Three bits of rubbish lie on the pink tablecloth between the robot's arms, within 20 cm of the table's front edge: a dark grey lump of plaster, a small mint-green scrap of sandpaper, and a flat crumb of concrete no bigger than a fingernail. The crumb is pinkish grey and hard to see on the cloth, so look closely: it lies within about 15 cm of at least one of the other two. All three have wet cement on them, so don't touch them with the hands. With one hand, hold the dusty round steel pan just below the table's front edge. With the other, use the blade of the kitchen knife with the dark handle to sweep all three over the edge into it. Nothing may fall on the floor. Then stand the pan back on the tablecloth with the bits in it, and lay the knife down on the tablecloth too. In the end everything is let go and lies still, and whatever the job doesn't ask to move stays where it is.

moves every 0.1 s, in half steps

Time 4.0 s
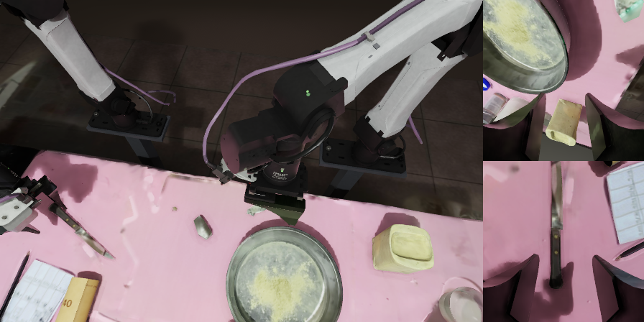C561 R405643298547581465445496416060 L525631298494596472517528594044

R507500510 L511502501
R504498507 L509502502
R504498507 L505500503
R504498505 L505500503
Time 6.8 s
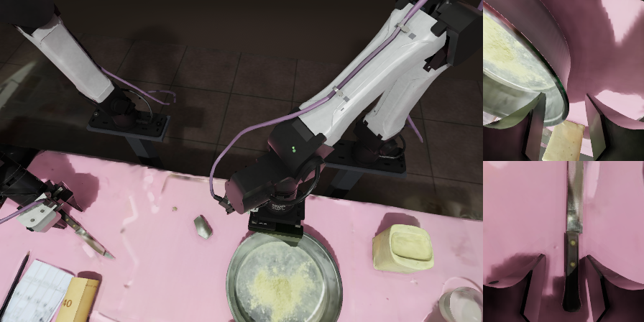C561 R407656302549581468445500416045 L528649292499596473518527595044

R492512488495500504500 L482504495500502506500
R493512490 L482504497500502506500
R493510492 L484502496500502506500
R496510495 L487500498500502506500
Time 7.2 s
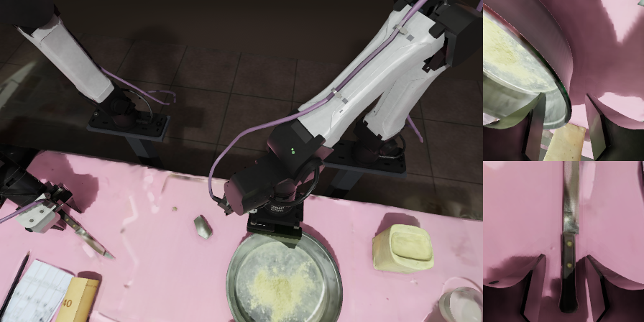C561 R406656301549581466445499417045 L527649291498596472517528595044

R497510497 L491500498
R498510499 L494500502
R498510501
R499510502
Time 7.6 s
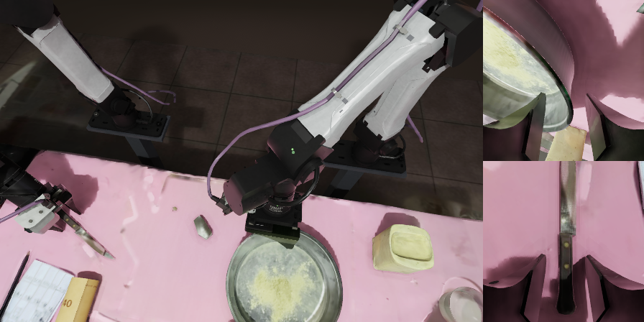C561 R406656301549580465445497417045 L526649291496596472517528594044

R499510502
R499510502
R499504502502500501460 L501498502500500500460
R499498502502500501460 L502498501500500500460
R500498506505498503473 L502498499500500500472
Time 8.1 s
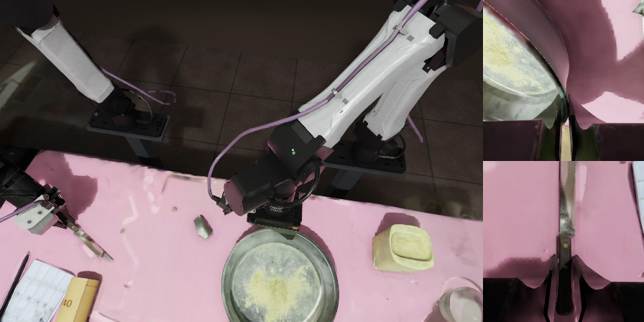C561 R406656300548580464445496417017 L526650292496596474518526595006

R500500500500500500500 L500500500500500500504
L500500500500500500500
hold
R501500502502500499514
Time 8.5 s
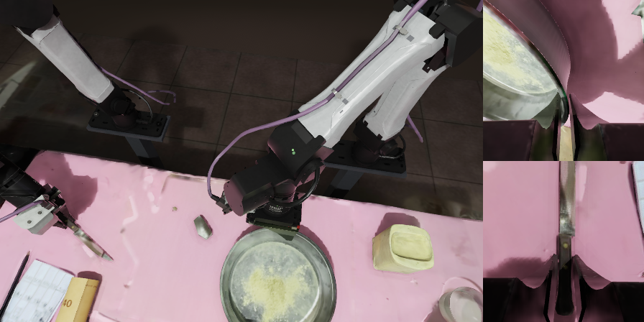C561 R406656300548580464445496417018 L525650292495596474518526595009

hold
R501500504502500499496
R507500508506500498487
R507500508504500499492
